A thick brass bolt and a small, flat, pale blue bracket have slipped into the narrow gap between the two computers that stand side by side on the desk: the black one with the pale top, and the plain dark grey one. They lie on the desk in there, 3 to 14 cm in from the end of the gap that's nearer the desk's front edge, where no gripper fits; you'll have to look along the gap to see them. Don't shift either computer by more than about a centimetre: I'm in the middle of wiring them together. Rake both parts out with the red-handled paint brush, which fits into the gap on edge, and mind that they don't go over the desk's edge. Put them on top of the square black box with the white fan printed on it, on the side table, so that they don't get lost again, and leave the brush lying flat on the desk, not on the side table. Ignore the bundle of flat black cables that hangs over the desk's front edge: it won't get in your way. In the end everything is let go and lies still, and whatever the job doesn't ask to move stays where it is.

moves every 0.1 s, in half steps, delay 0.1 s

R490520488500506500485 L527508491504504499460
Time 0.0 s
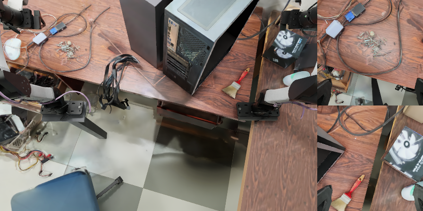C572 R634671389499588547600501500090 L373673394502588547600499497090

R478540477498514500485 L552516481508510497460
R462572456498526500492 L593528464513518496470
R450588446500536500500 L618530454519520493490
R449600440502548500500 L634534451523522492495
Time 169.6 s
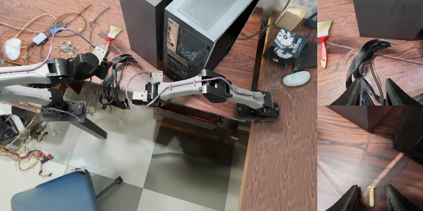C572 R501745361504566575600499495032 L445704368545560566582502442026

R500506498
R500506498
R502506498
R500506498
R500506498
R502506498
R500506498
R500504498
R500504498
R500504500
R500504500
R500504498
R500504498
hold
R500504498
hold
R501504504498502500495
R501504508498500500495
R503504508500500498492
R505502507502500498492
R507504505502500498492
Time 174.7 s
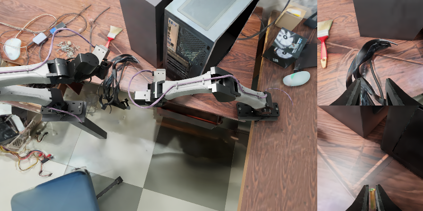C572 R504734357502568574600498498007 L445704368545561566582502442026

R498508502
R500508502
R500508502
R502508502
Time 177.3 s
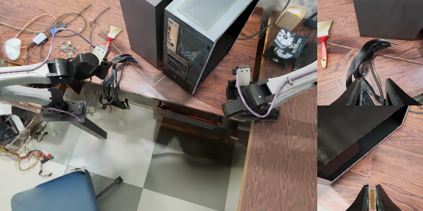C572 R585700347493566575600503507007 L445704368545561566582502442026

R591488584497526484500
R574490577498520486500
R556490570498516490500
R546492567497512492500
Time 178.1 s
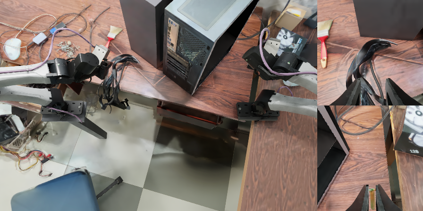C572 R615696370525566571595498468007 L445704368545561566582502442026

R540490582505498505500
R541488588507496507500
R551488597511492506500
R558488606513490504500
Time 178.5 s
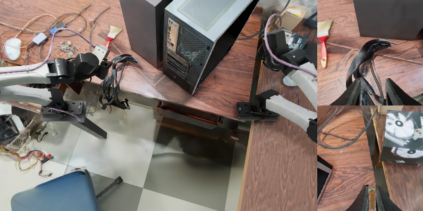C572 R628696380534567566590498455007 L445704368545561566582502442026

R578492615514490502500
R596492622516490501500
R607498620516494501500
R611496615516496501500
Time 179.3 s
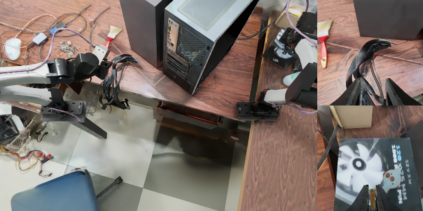C572 R661706399542572555582495443007 L445704368545561566582502442026

R500466536518492499500
R500466535516492499500
R499466533516494499500
R499468533516494499500
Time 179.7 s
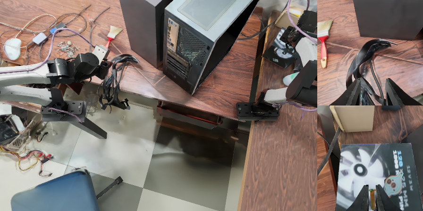C572 R661706401542571556583496444007 L445704368545561566582502442026

R501472528514494500500
R501482520510496500500
R500492510
R499498504
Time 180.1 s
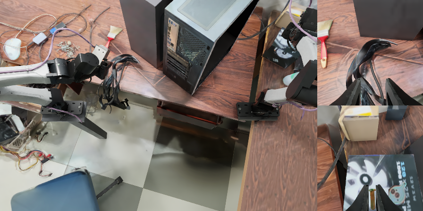C572 R662702404541567562584499445007 L445704368545561566582502442026

hold
hold
hold
R502520500
R507540503
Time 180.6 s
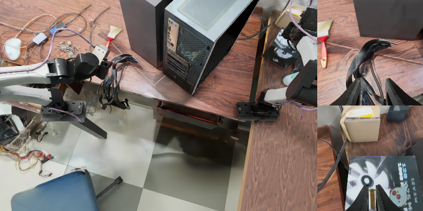C572 R662702404540567562584500446007 L445704368545561566582502442026

R509562505
R508582501
R504574497
R502556498
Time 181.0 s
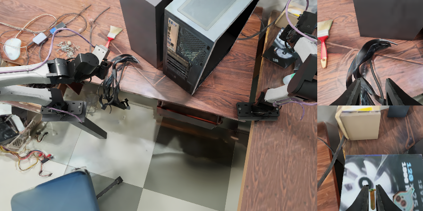C572 R663712406540569561584499445007 L445704368545561566582502442026

R502536498
R502532498
R501528494
R498526490
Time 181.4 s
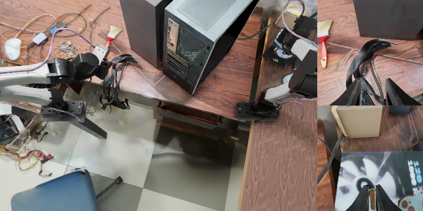C572 R663715407541567563584500446007 L445704368545561566582502442026

R498522488
R498522486
R497524484494500501500
R495524485494500501500
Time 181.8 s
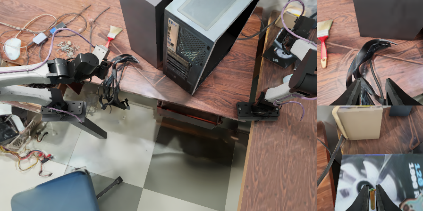C572 R664715407541566563584500446007 L445704368545561566582502442026

R496520487494500501500
R499510492
R499504496
hold
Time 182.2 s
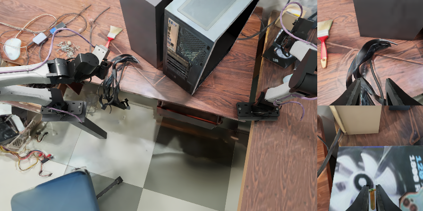C572 R663717406541567562584499446007 L445704368545561566582502442026

hold
hold
hold
R500502498498500500523
R500502498498500500523
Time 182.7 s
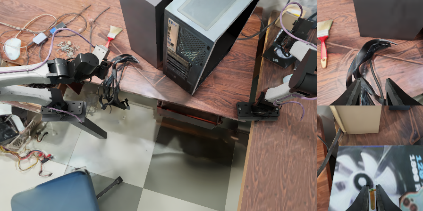C572 R663717406541567562584499446015 L445704368545561566582502442026

R498502498498500502514
hold
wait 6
R497478496
R497454492
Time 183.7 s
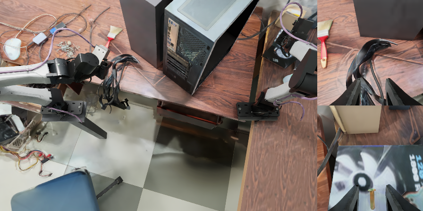C572 R663717406540568561584499446029 L445704368545561566582502442026

R490424479
R489396473
R484384456506500497500
R482388440
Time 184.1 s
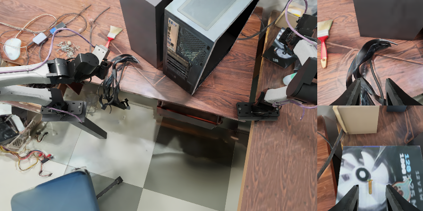C572 R661704401540568561584499446029 L445704368545561566582502442026

R481416438
R485438446
R489468469
R494484487
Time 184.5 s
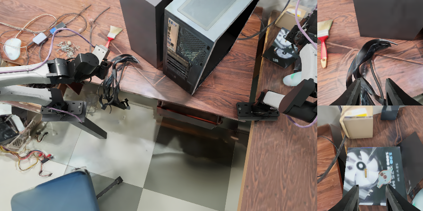C572 R659694392541568561583499445029 L445704368545561566582502442026

R498488498
R501482506506498497500
R504478510507498495500
R504476510509498494500
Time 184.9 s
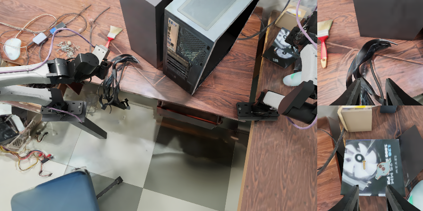C572 R658695391539571559584499445029 L445704368545561566582502442026

R504478510508500497500
R503482508508500497500
R503486508506500497500
R503494504
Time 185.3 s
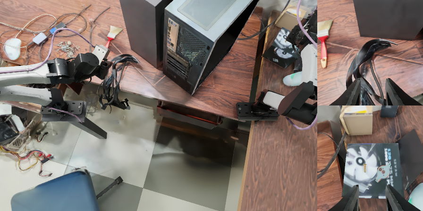C572 R659692392540568561584499446029 L445704368545561566582502442026

hold
hold
hold
hold
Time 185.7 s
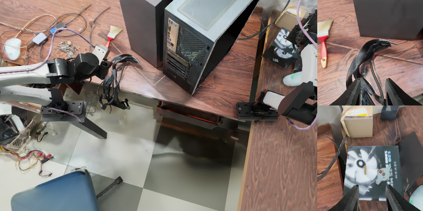C572 R659692392541568562584499446029 L445704368545561566582502442026

hold
hold
hold
hold
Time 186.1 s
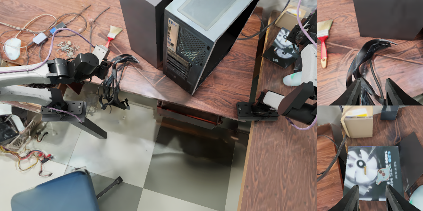C572 R659692392541567562584499446029 L445704368545561566582502442026

hold
hold
hold
hold
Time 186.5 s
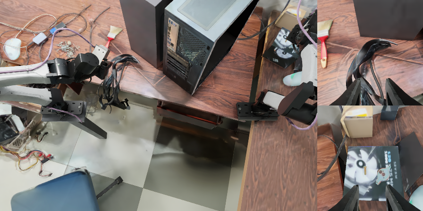C572 R659692392541567562584499446029 L445704368545561566582502442026

hold
hold
hold
hold
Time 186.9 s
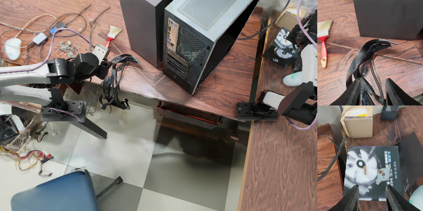C572 R659692392541567562584499446029 L445704368545561566582502442026

done
